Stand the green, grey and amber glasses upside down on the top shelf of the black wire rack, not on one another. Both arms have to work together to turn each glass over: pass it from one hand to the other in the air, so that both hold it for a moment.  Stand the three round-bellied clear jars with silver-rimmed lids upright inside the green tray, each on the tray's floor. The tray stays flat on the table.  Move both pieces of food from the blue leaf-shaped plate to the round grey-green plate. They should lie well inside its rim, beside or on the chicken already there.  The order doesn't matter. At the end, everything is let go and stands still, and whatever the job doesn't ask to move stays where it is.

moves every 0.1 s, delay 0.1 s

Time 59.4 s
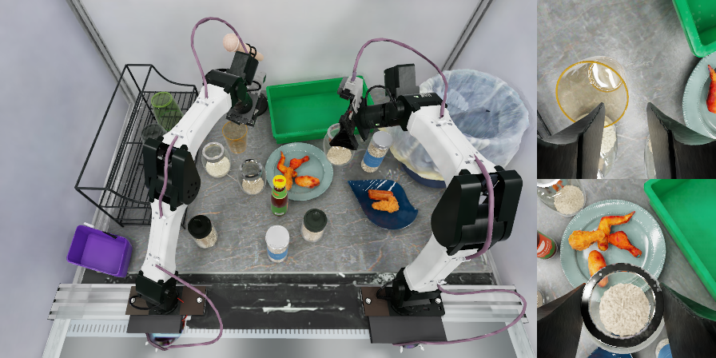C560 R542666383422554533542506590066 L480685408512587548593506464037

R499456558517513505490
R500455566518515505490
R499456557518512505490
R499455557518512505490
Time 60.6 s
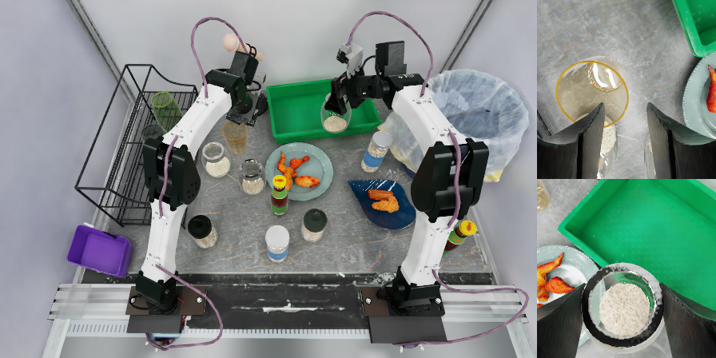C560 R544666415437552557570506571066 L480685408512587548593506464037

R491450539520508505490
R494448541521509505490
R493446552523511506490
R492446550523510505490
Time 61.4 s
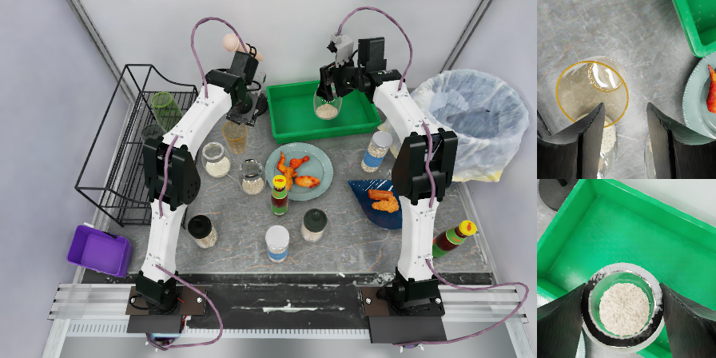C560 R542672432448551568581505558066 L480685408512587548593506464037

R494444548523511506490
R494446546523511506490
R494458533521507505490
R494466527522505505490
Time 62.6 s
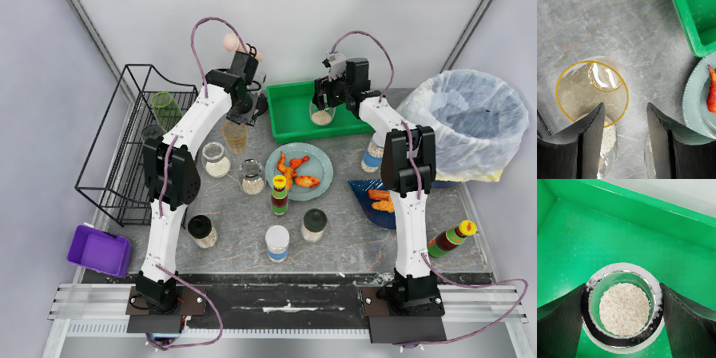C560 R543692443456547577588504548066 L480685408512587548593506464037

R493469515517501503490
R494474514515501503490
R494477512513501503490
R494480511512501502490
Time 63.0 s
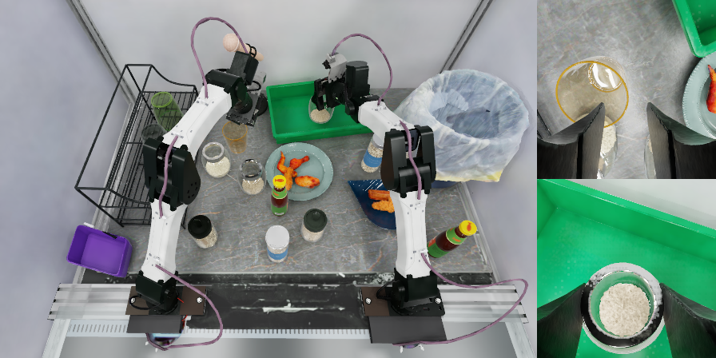C560 R542692445455542579588502548066 L480685408512587548593506464037

R494483510511501502490
R495486510510501502490
R495488509510501502490
R495491509509501501490
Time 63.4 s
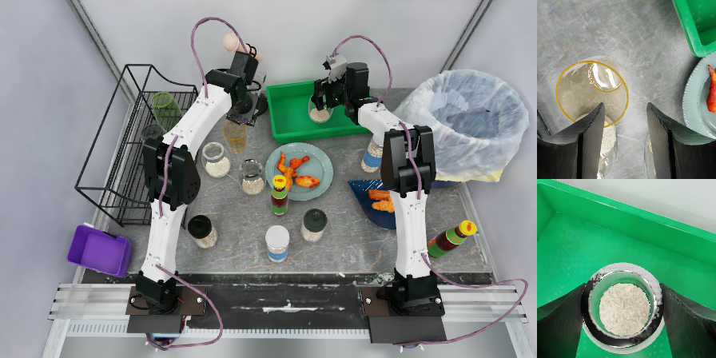C560 R542692445455539580588502548066 L480685408512587548593506464037

R495492508508501501490
R495492507507501501490
R495492507507500501490
R495492507507500501490
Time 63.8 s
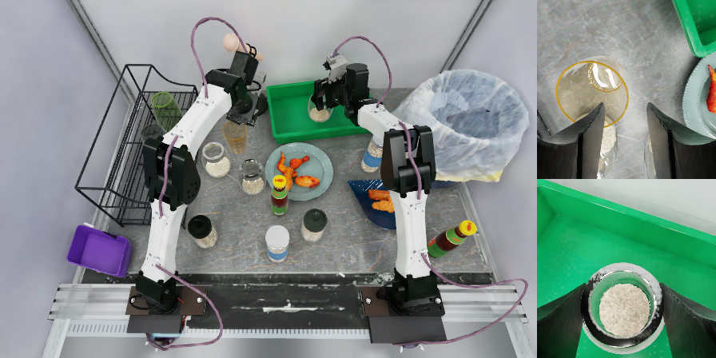C560 R542692446455538581588502548066 L480685408512587548593506464037

R495492507507500501490
R495492507507501500523
R496492507507501500523
R496492507507501500522
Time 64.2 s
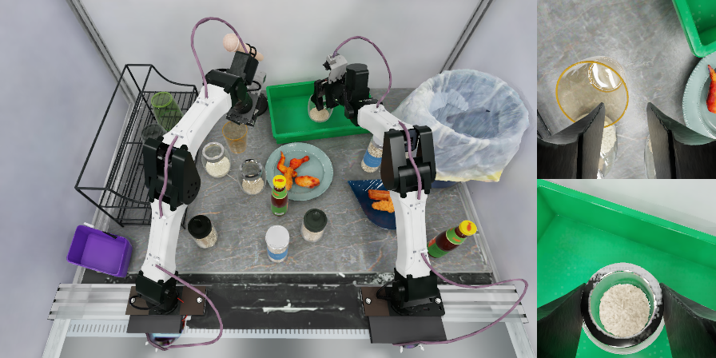C560 R542693445455538581588502548076 L480685408512587548593506464037

R495487508508501501500
R495481510509500501500
R495479510509500501500
R494479510509500501500
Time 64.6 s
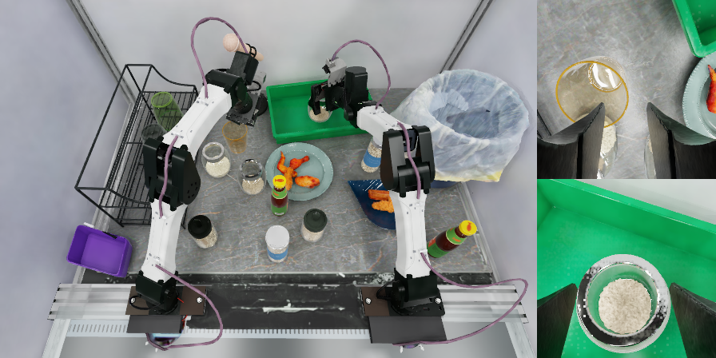C560 R542696445456539580588502548087 L480685408512587548593506464037

R495479510509501501500
R495479510509501501500
R495479510509501501500
R495480510509501501500
R495479510509501501500
R494479509509500501500
R494480509509500501500
R494479509509500501500
R494479509509500501500
R494479509509500501500
R494480509509500501500
R494479509509500501500
R495480509509500501500
R497482509508500501500
R498482508508500501500
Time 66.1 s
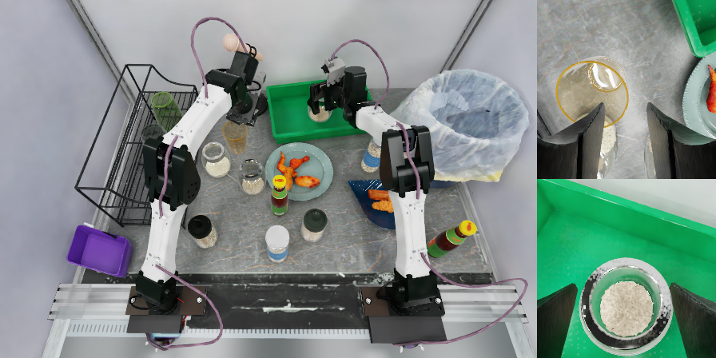C560 R541695445455538581588501548087 L480685408512587548593506464037

R498482508508500501500
R498482508507500501500
R498483508507500501500
R498483508507500501500
R498483508507501501500
R498483508507501501500
R498483508507501501500
R498483508507500501500
R499483508507500501500
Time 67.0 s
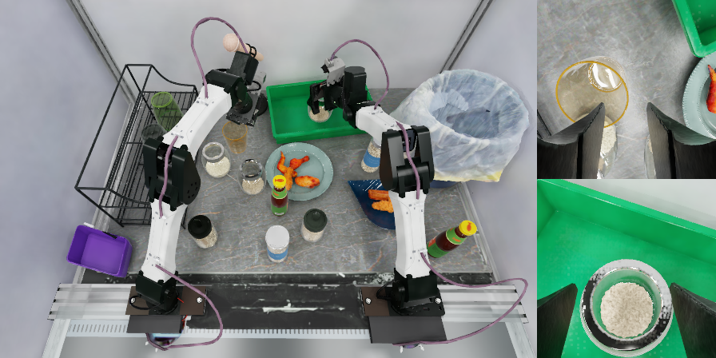C560 R541695445455538581588501548087 L480685408512587548593506464037

R499484508507500501500
R499485507506500501500
R499485507506500501500
R499486506505500501500
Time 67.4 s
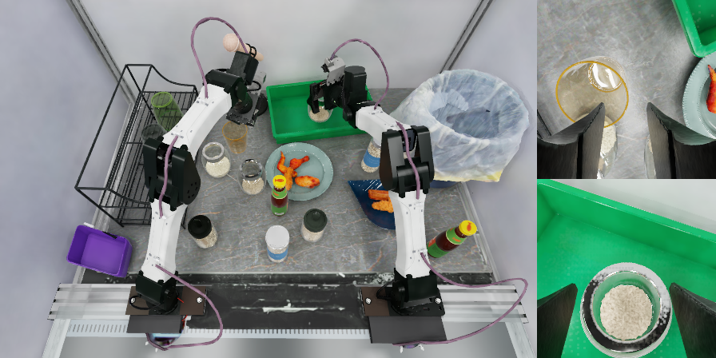C560 R541694446455537581588501548087 L480685408512587548593506464037

R499486506505500501500
R499486506505500501500 L500513502
R499486506505500501500 L499527505501499500500
R499486506505501501500 L499537505
R499487506505500501500 L499539503
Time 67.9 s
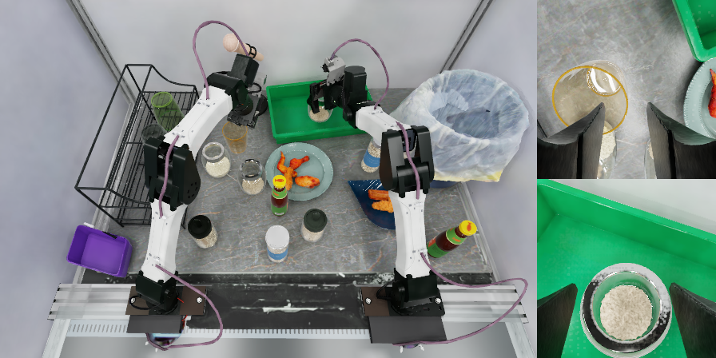C560 R541694446455536582588501548087 L480690409512587548593507464037

R499488505505500501500 L500526506
R499489504504500501500 L501519507503499499500
R500491504503500500500 L500510506503499499500
R500492503 L499507504
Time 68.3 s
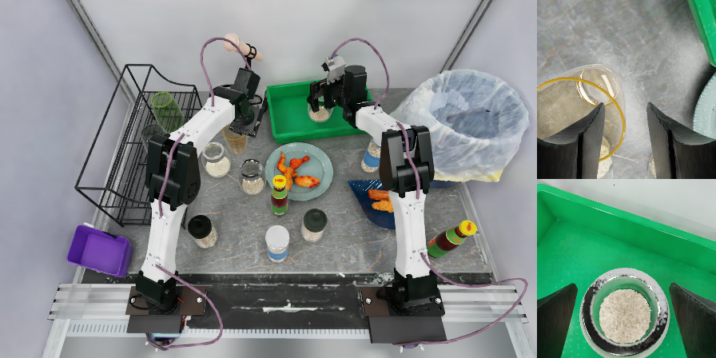C560 R541693446455535582588500548087 L480698409512587547593507464037

R499492503 L498506501501499500463
R500492503 L497505500500499500463
R500492503 L497504499499500500477
R500492503 L496505497498499501495
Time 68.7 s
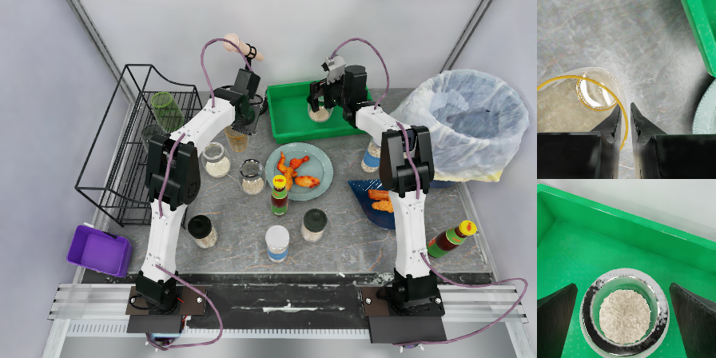C560 R541693447455534582588500548087 L481699410514586549593506464007

R499492503 L496505497498499501495
R500492503 L495504497499499501495
R500485503 L495493497
R500478502 L495482497
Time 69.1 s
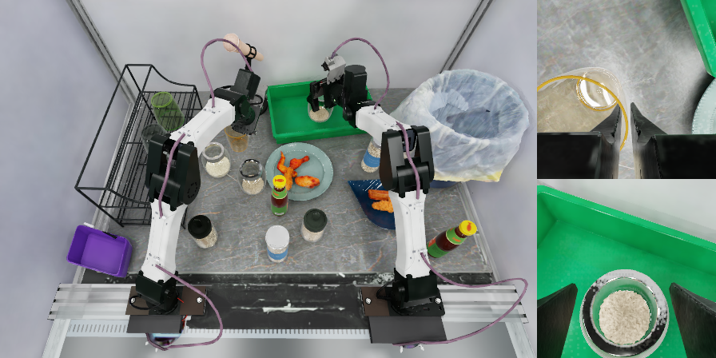C560 R541692447455534583588500548087 L481699410514586549593506464007

R500463502 L495465497499499499495
R500452501500500500500 L496449498499498497495
R499446496498501503500 L497446498500496490495
R499444492498502505500 L496454494498494484495
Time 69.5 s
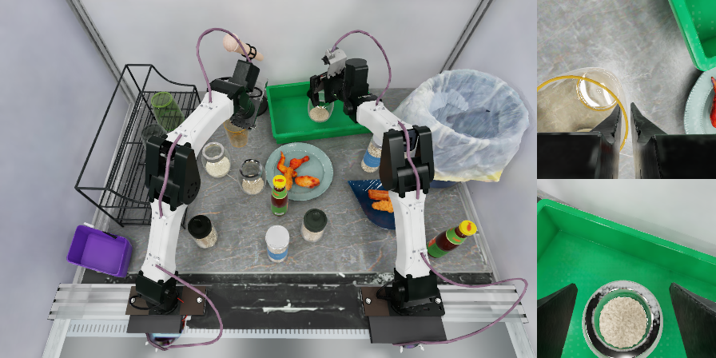C560 R540686448455533583588499548087 L482689411516585550593504463007

R496454479496504513500 L494468487495492479495
R493457470495506519500 L495463483495491476495
R490456463496508524500 L499453483498491473495
R488452464499509527500 L505445484501491471495
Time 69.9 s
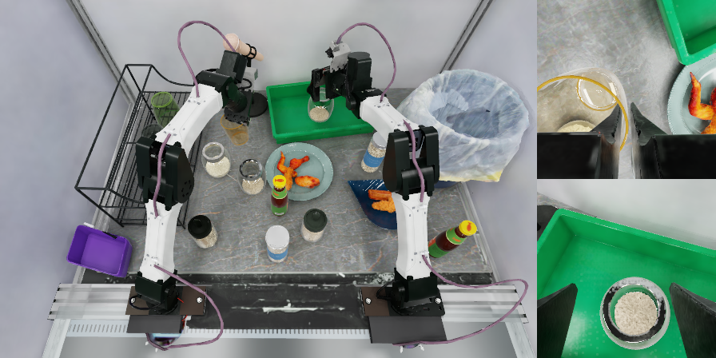C560 R540681443455535582589511544087 L480684409526585546595487470007

R487450467501510529500 L509444486503491469495
R489451469502511530500 L510448488503491469495
R490452470502511530500 L510452489503491468495
R491452470502511530500 L510454491504492468495
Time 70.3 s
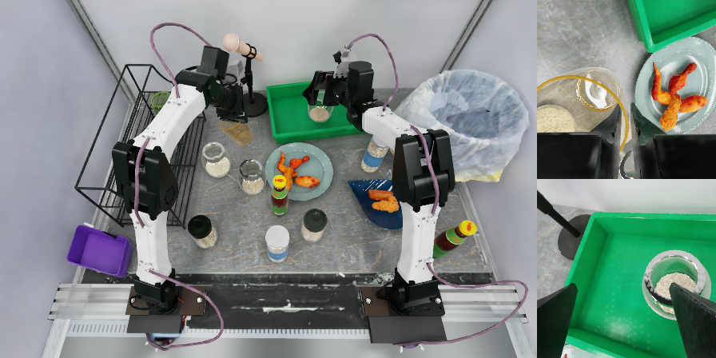C560 R535676432454530584587534535087 L480674404541578547591464480007

R491452470502512530500 L510455490504492468495
R491452470502512531500 L511452491505492468495
R492454470502512531500 L512450492506492467495
R494456471502512531500 L512448492506492467495
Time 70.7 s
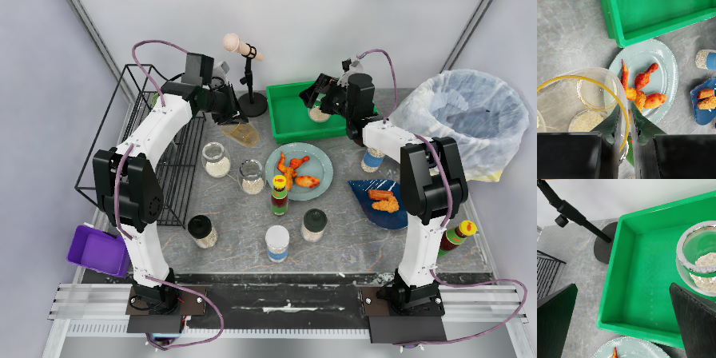C560 R531671423457522587579557525087 L481669399554568550581443490007

R496458473502512530500 L511448492506492467495
R496460475501512530500 L510448492506493467495
R496460475501512530500 L510449490506493467495
R496462474501513531500 L510448489506493467495
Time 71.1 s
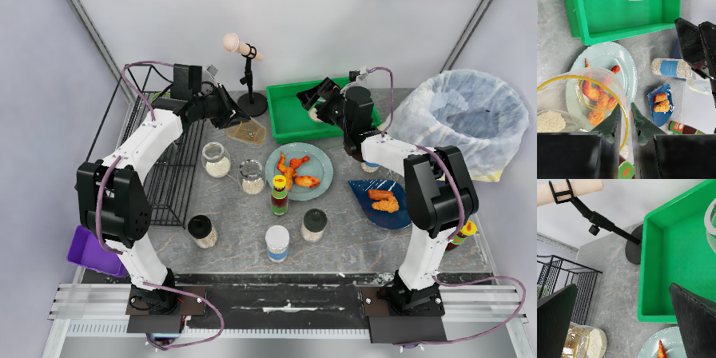C560 R528666415461514591564575515087 L483663396564553555565424499007

R496463471500513531500 L509447488507493467495
R497464470500513531500 L509445487507493467495
R497463468500513531500 L508444486508493467495
R498463466500514530500 L508443485508493467495
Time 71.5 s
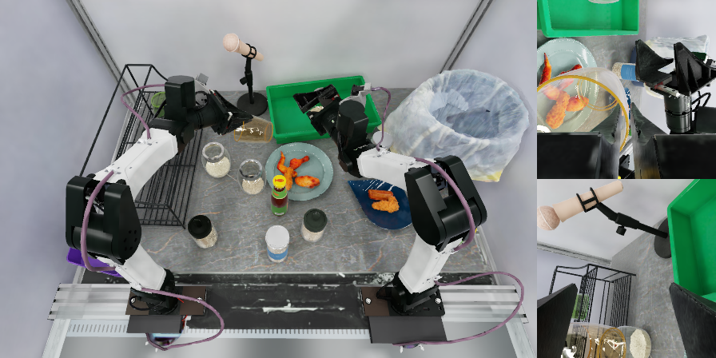C560 R523662406467509594544590507087 L485657391570537561543410506007

R498465466500514529500 L508444484508493469495
R500469469500513526500 L507446486508494472495
R503473474500512523500 L506449487508495475495
R509481484500510517500 L503456492508496481495
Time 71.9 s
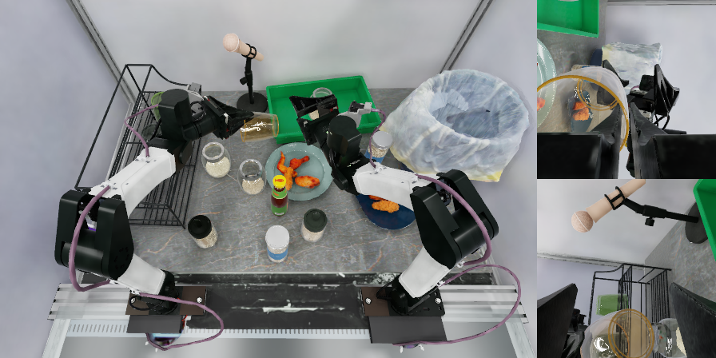C560 R518655396474504597522598502087 L486650387572520566519402509007

R509485488500508513500 L500465496507496487495
R507487489500507511500 L499471498507497492495
R503488487500506509500 L499476498507498494495
R501488486501505508500 L499478497507498495495
